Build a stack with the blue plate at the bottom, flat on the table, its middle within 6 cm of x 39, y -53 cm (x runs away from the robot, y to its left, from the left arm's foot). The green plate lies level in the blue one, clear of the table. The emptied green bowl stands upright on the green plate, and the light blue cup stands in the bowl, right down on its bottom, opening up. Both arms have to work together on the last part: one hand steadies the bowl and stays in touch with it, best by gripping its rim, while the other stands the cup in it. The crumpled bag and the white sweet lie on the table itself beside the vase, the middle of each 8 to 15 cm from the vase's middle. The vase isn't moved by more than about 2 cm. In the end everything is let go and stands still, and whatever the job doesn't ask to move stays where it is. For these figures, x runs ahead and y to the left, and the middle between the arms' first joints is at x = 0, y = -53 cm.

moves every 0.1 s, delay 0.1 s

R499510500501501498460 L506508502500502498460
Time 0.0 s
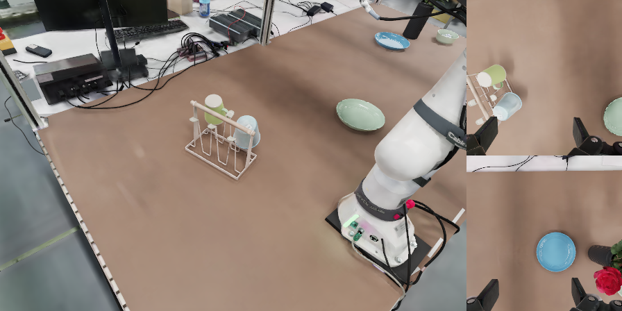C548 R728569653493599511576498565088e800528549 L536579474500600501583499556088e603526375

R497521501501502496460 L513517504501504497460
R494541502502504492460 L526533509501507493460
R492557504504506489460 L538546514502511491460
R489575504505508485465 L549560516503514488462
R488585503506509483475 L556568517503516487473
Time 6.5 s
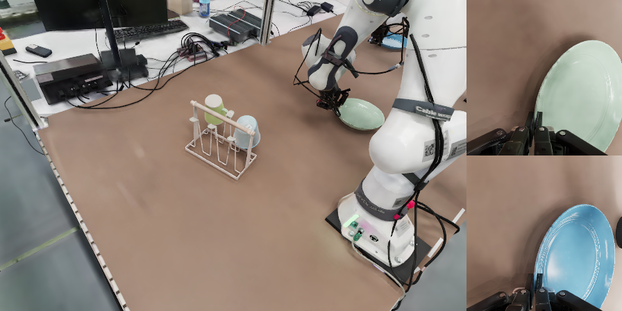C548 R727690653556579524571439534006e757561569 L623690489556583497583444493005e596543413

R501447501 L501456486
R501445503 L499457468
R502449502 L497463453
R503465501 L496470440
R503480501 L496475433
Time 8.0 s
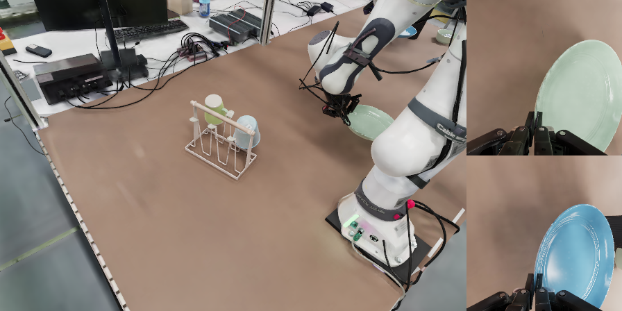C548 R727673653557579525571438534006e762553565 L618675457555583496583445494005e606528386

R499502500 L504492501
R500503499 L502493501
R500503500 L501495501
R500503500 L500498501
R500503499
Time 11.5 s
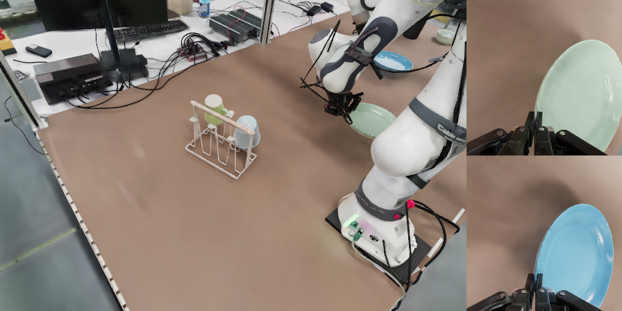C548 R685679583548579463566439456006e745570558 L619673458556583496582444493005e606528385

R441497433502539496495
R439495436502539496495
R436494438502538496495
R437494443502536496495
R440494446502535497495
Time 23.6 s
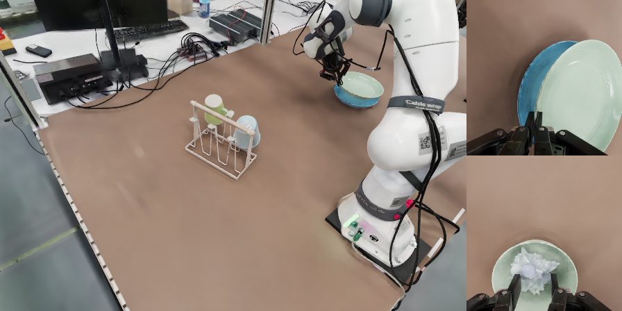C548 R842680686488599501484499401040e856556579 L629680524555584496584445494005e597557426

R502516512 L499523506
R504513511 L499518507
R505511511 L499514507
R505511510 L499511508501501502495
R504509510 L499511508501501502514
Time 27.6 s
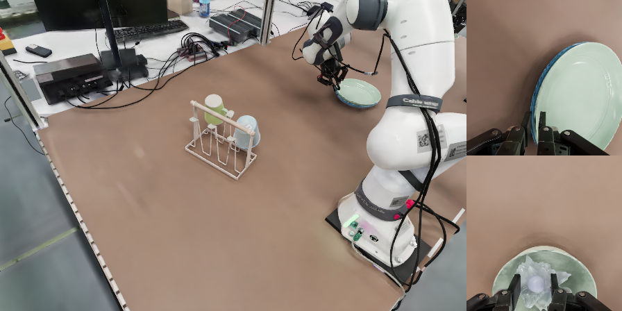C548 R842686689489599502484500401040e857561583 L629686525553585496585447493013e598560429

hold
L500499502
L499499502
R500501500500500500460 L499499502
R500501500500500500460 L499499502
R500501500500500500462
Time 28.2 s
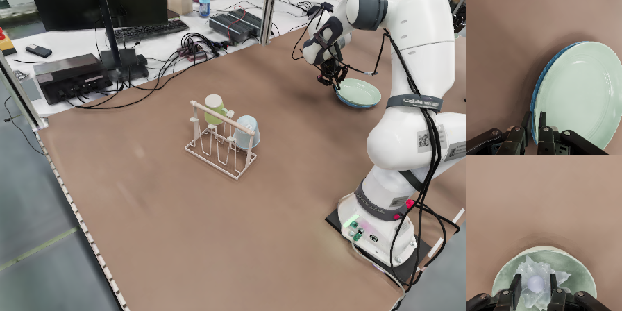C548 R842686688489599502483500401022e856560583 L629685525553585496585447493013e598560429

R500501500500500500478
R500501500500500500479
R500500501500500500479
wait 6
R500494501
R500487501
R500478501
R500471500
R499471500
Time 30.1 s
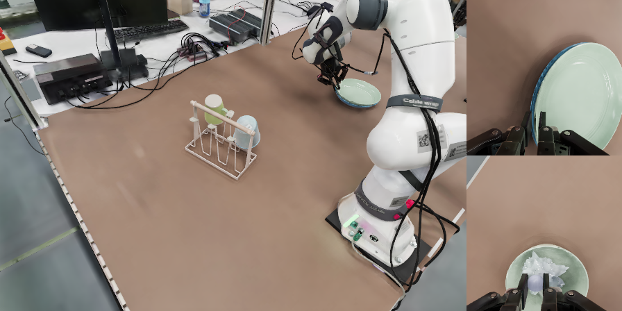C548 R844676689493600502484501401021e855556580 L629685526553585496585447493013e598560429

R492498498499501504490
R492498498499501504490
R494498499499501503490
R496499499
R498499500
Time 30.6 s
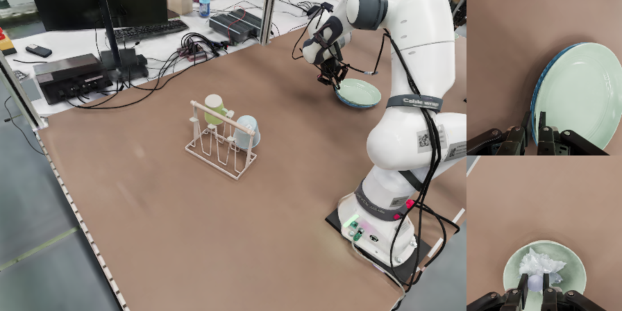C548 R842676689490599501482500402021e855556580 L629685526553585496585447493013e598560429

hold
hold
hold
hold
hold
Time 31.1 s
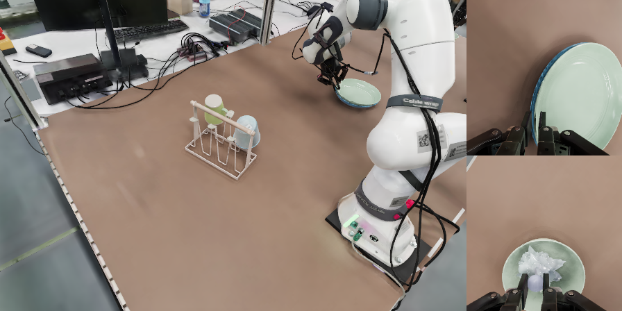C548 R842676688489599501483499401021e855555579 L629685526553585496585447493013e597560429

hold
R493496496503501501490 L497495500
R484493491505502502490 L494490501
R467491479509505504490 L490482501
R454492468512508506490 L486475500
R443502455514511507490 L483460498
R437513445515512509490 L481446497
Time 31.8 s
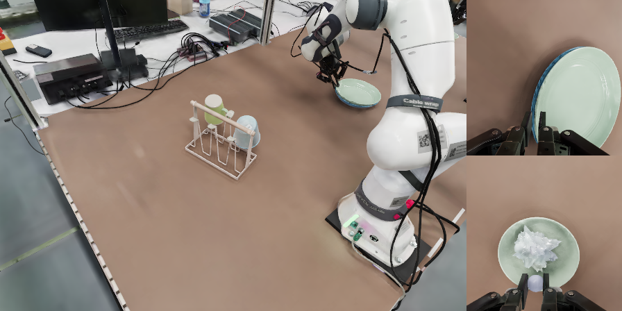C548 R830673685482598513479509403021e854551574 L627681527554584497584446493013e597558427

R440520443513510509490 L476445497501494505540
R444523446511508509490 L473449496502488508540
R458527463508505506490 L468470495502479513540
R468531480505504504490 L465489491502473516540
R481530495503503501490 L462505489502467520540
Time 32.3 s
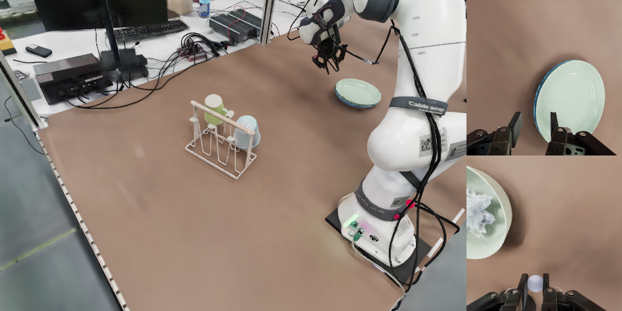C548 R811682668473593527470518406021e850545569 L617666531547588507588453503049e598551421

R486526505503502500490 L460511487501463522538
R488520508 L460511485501461523527
R490517509 L460507485501460522515
R493512509 L460504483501460522500
R494509509 L459502481501460521500
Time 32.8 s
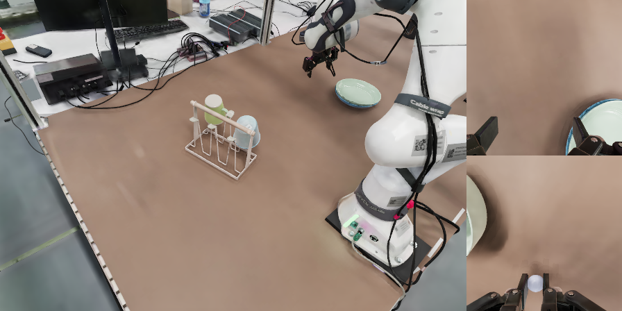C548 R809688668475593528469519407021e846546575 L601673530514597521587478545088e606546418

R494507508 L458501479501460520500
R493507508 L459500477501460519500
R493507507502500502514 L460500473501460519500
R492507507502500502509 L460501472502460520500
R493507506501500502509 L461504467501460520500
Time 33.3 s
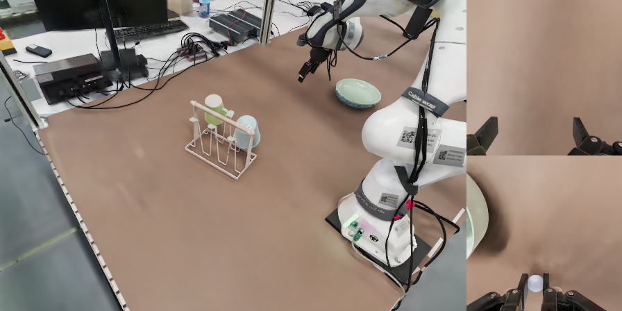C548 R809689669475593529468520407028e846547576 L585674522478596517558499582088e619546417

R494506504 L461506463501460521500
R497503503 L461506456502461522500
L460505451503462524500
R501498500 L460501444504464526500
R501497499 L460498440505465528500
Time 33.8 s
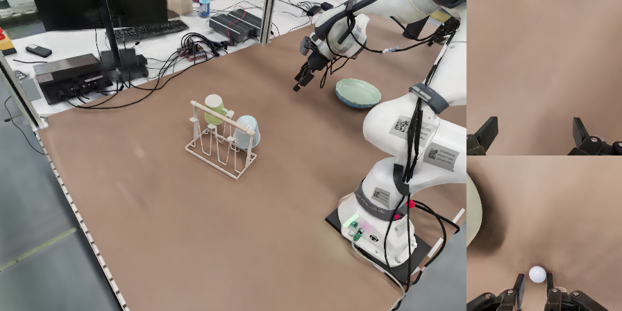C548 R807691670473592529468520407030e848549578 L572677506449586498512509599088e633549417

R501497498 L460494436505467530500
R501497498 L461491434505468532500
R501497498 L460488432504470534500
R501497498 L459485431503472536500
R501497498 L458482430501474538500
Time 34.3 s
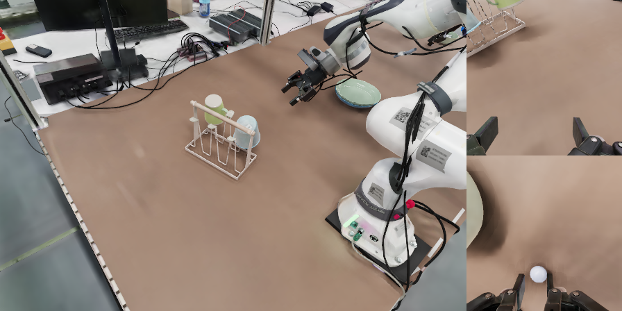C548 R807691671473592529468520407030e848549578 L559675481427563472468505595088e648559418

R501497498 L458479430500475539500
R501497498 L458476430497477540500
R501498498 L459474430495479540500
R500499497 L460473433493481539500
R499500496 L461473436492483537500
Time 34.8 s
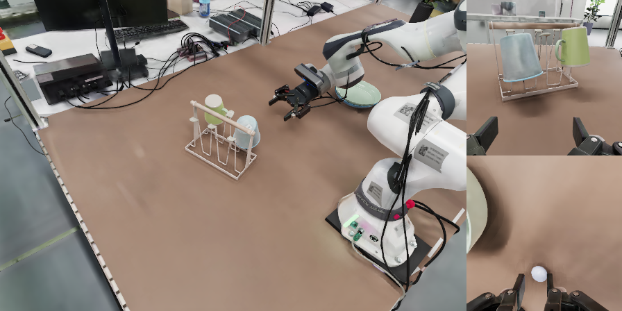C548 R808690671474592530468521408030e847549578 L546669453420523445442491581088e658575422

R499501496 L461478446493487529500
R499501497 L461484454495491521500
R500501498 L466491465499494512500
L473493472501496507500
L484494481503498503500
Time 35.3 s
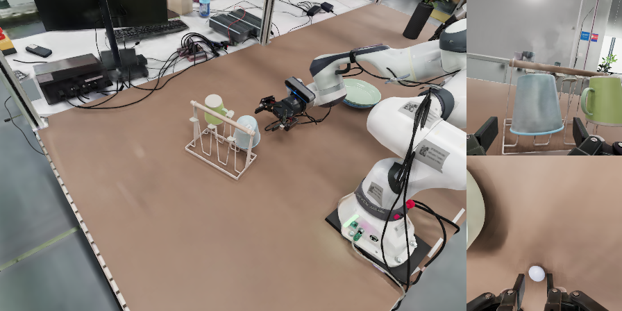C548 R807690670474592529468520407030e847549577 L533665436424496435436484575088e661591426

L491495488504499501500
L496495492504500500500
L497495494504501500500
L497495494504501500500
L497495494504501500500
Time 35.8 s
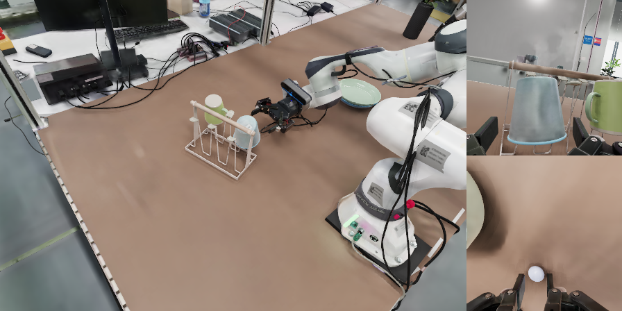C548 R807690670474592529468520407030e847549577 L532665435425495434436483575088e660593427

L498495493504500500500
L501496494503500500500
L503498496
L505500498
L505501499
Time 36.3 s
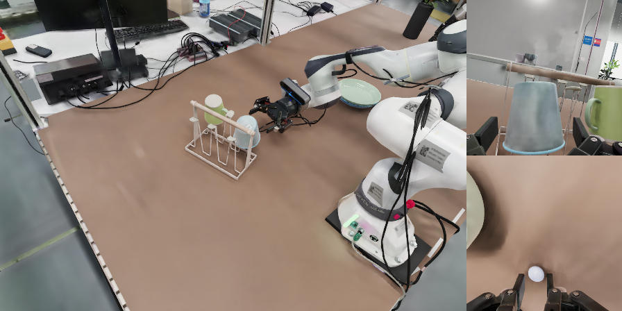C548 R807690670474592529468520407030e847549577 L530663434424496435437480575088e660592427

L504502499
L502502499
L500502499
L499502499
L499502499
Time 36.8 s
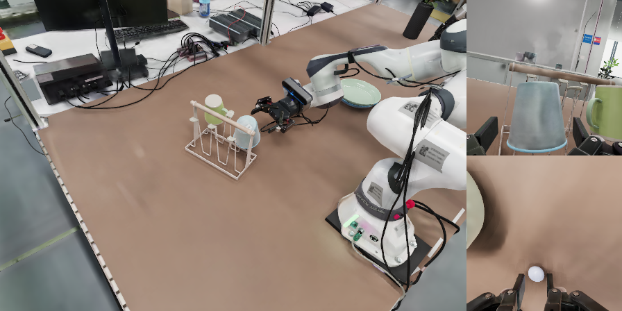C548 R807690670474592529468520407030e847549577 L531663433424497435436480575088e661591426

L499502500
L499502500
L499502500
L499502500
L499502501
L499501501
L500501502
L500501503
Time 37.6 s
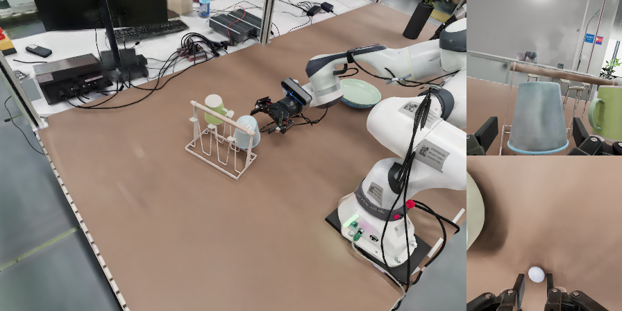C548 R808690670474592529468520407030e847549577 L531663433425497434436480574088e660591426

L500501503
L500501502
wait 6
R502489497
R505479494
R513468494500498503500
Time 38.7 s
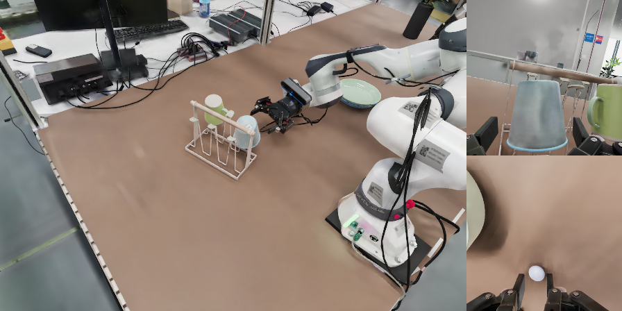C548 R807688670474592529467520408030e849548574 L531663433425498434436480574088e660591426

R521462492501495504500
R531470500501490510500
R537481508502487517500
R533489513505485527500
R525491519509485538500
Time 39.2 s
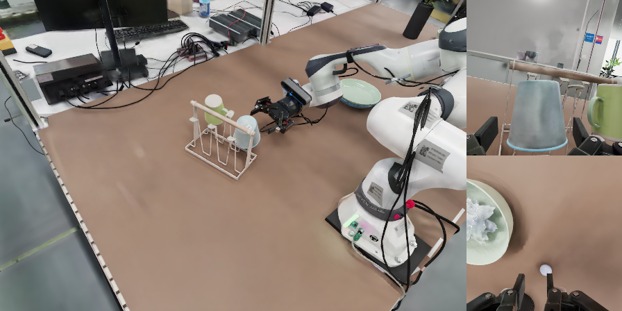C548 R821677668466591523476515404030e863552560 L531663433425498434436480574088e660591426

R518491520513487545500
R514489518517491549500
R510488517518495545500
R507487516518497540500
R502488515515499531500
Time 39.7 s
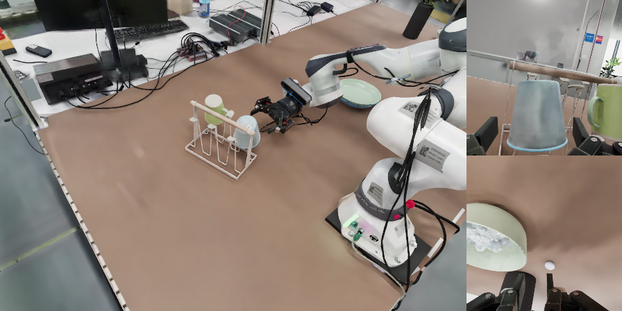C548 R832674669427563526480516403030e888579545 L531663433425498434436480574088e660591426

R499489514512499523500
R496492512508499515500
R493494510505499509500
R493495508503499505500
R493497506503499503500
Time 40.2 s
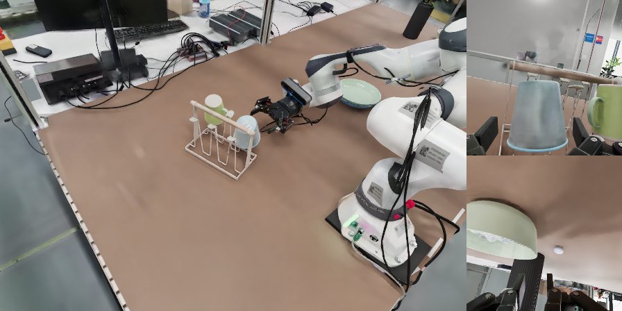C548 R834672671417546530477520405030e894597539 L531663433425498434436480574088e660591426

R493499505502499503500
R493501504502499503500
R494502504
R495502504
R497502504
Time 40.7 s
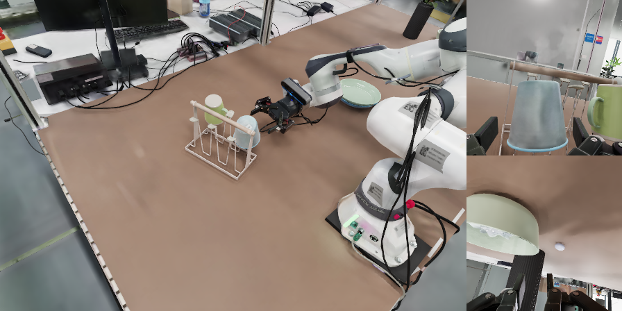C548 R832671672416545530477521405030e894598539 L531663433425498434436480574088e660591426

R499502502
R500502501
R501502499
R501502498
R501501498
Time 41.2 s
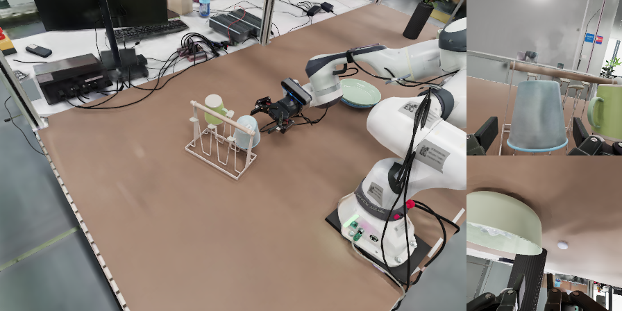C548 R832671673415543530477521405030e894600540 L531663433425497434436480574088e660591426

R501501498
R501501498
R501501498
R501501498
R501501498
R501501498
R501501498
R501501498
R501501498
R500501498
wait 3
R498500499
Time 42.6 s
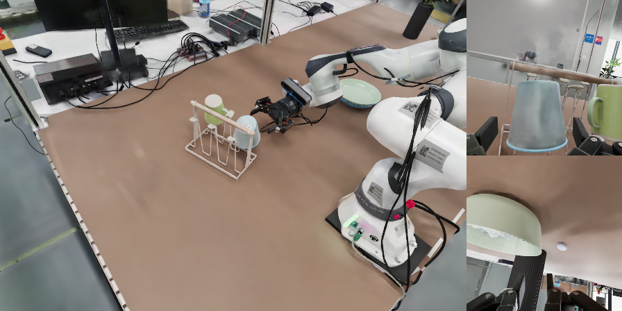C548 R832672672415544530477521405030e894599540 L531663433425497434436480574088e660591426

R498500500
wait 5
R501508501 L495499495
R501517501 L490498490
R502523502 L484498485
R502525505 L479498481
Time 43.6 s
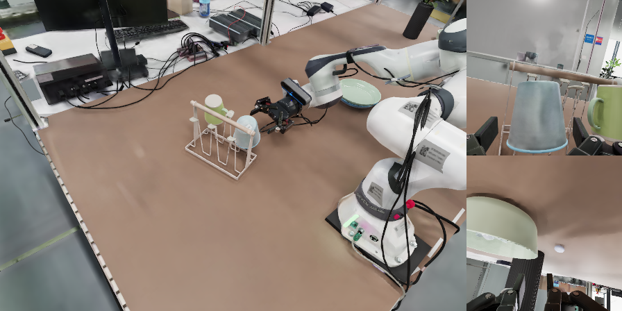C548 R832675671415544529478520405030e894600540 L530663432425496434435480574088e660592427

R503523509e499507512 L475500480
R503520511e499507514 L474501480
R503512512 L474502482
R503506511 L476503483
R503501510 L480506488
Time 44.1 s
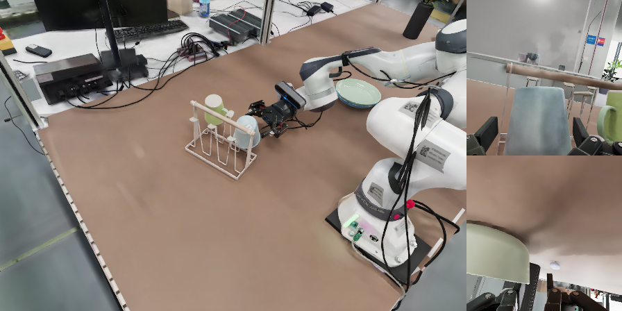C548 R831682671416545528479520404030e894601543 L524663426426497433435480573088e659593428

R503499509 L483509492
R503499508 L487511496
R503499507 L490513498
R501500506501501501470e499498505 L492512499e496507504
R500500504500501501470e499498504 L493509500e497505503
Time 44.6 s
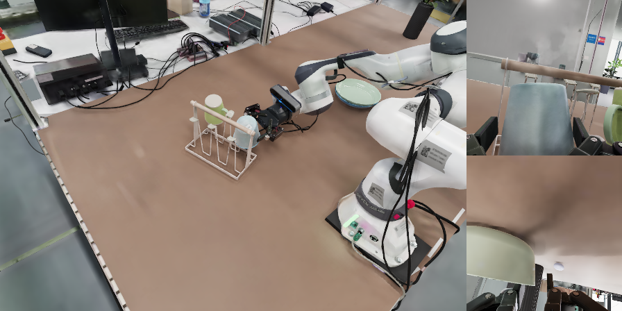C548 R833681673415544530477521405028e894601544 L521665424426496433435481574088e658595429

R499501502500501500472 L493507501
R499501500500500499488 L494507501
R500501498500500499495 L495507500
R500501498500500499495 L495507500
R501501498500500499495 L496506499
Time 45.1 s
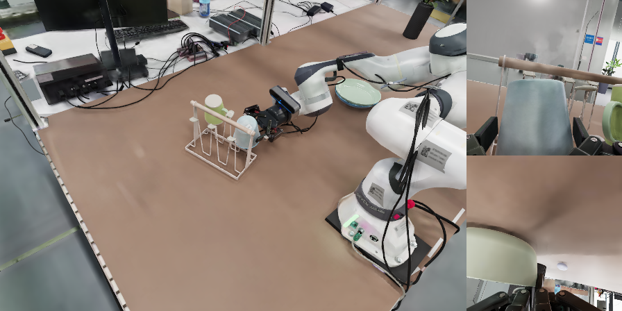C548 R832682674415543531477521405006e893601545 L520666425425496434436482574088e657596430

R501501498 L497504498
R500500498 L498503498
R500500498
R500500497
R500500497
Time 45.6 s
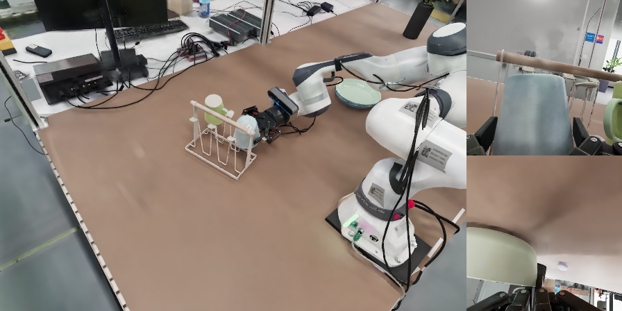C548 R832682674415544531477521405006e893601545 L519667424425497434436480574088e657597430

R500500497
R500492497
R500484497
R499473498
R499462499
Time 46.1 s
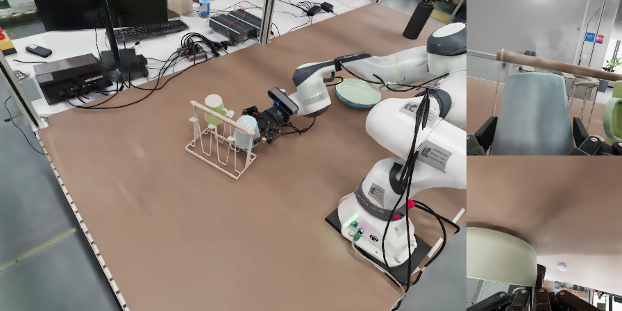C548 R833681674416545530478522405006e893598544 L519668424425497434436480574088e657597430

R498460499
R498463497498500503495
R498473496498500503495
R497482496498500503495
R497487496498501504495
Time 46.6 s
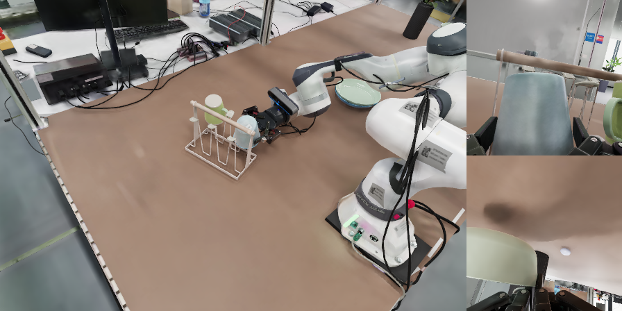C548 R833672674417547530478523405006e893593543 L519668424425497434436480574088e657597430

R497488497499501504495
R497488498499501504495
R498488499499501504495
R498489499499500504495
R498492500500500503495
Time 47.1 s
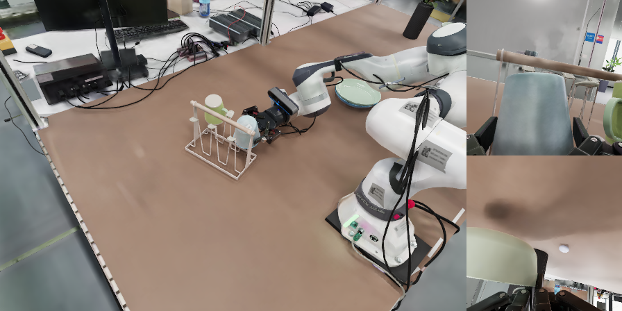C548 R833670673416546530477521405006e893593542 L519668424425497434436480574088e657597430

R498495501
R498498502
R498499502
R498500502
R499500502
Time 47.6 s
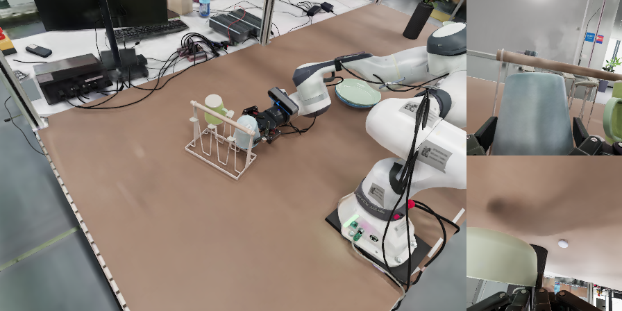C548 R832669673416545530477521405006e893593541 L519668424425497434436480574088e657597430

hold
hold
R502500501
R502500501
R502501501
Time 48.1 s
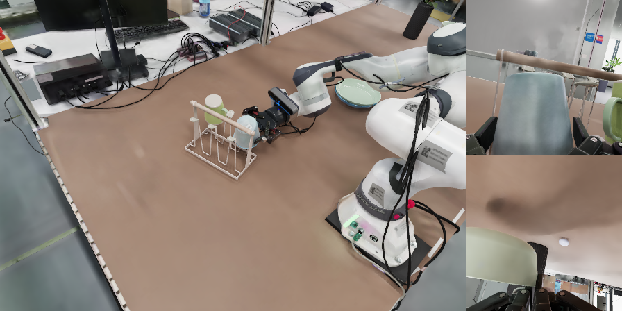C548 R832669673415543531476521405006e893594541 L520668424425497434436480574088e657597430

R501501501
R501502501
R501502501
R501502501
R501502501
R501502501
R501502501
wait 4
R490501494498500500495 L500499500500500500460
R481500489496500500495 L500499500500500500460
R462498477492500501495 L500499500500500500460
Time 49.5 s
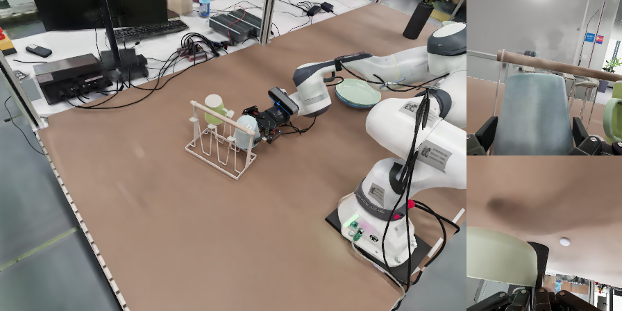C548 R831669673415543530477521405006e893593541 L520667424425497434436480574085e657597430

R446496467488501501495 L500499500500500500460
R430494457484502501495 L502492500500500500460
R422492448481503501495 L504485499500500500460
R419491441480504501495 L506472499
R419492437479505501495e486446494 L508462498
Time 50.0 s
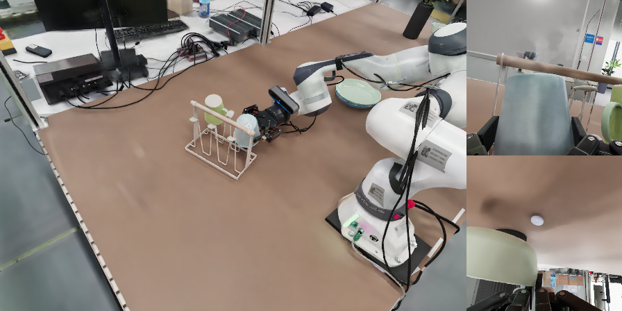C548 R806666663413543523477505403006e892589542 L520664425425496434436479574085e658594429

R420493436481506502495e485449496 L508450498
R422496435482507501495 L507442497
R427499437483507500495 L505441497500500497490
R430501440484506501495 L505443497500500496490
R443503452482506501495 L504456497500500496490
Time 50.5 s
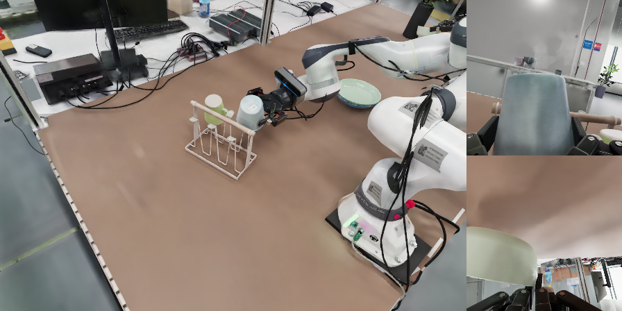C548 R776661644411541519474488404006e890581543 L521643424425495434437479574085e662585423

R454504463480505501495 L504467499500500497490
R475506483474505502495 L503482501
R491507498470504502495 L502491503
R505508512464503505495 L501496505
R513508522460502509495 L500496506
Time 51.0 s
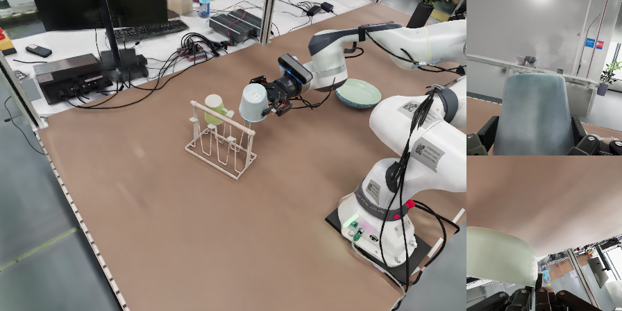C548 R763659638408539511473460412006e887579551 L522636423425497434436479574085e664578419

R517508531457502511495 L500496506
R518510535456502512495e483500549 L500497505
R516511539456502513495e481508554 L500497505
R515510542456502513495 L499498504
R514509544457502513495 L499499503
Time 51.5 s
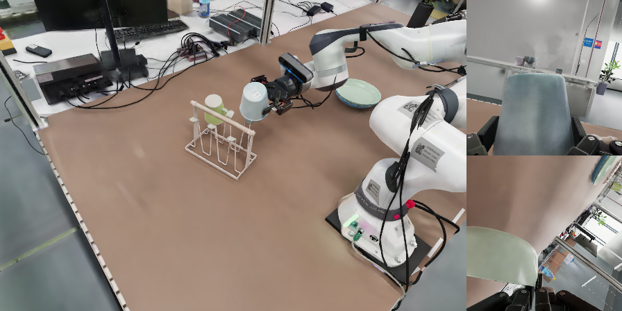C548 R770661649403525493483419445006e883580564 L522635423424497434436480574085e664578418

R513506545458503514495 L499499502
R512504543462503514495
R511503540465504514495
R510502536468504514495
R510501534471504515495
